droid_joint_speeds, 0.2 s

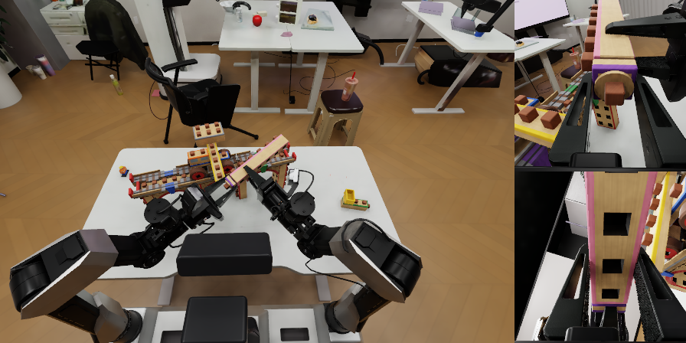R joints 43 96 -34 -73 0 78, 312 -50 306, 74 64 22, 29 0 -96, 31. L joints -47 96 -36 -69 -3 11, 279 1 294, 61 -77 20, -74 -64 -20, 30. Camera -86 -54 804, 62 -4 -78, -4 -100 1

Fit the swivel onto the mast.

[0.04, 0.00, 0.01, 0.00, 0.11, 0.01, 1.00, -0.05, 0.00, -0.05, 0.06, 0.11, 0.00, 1.00]
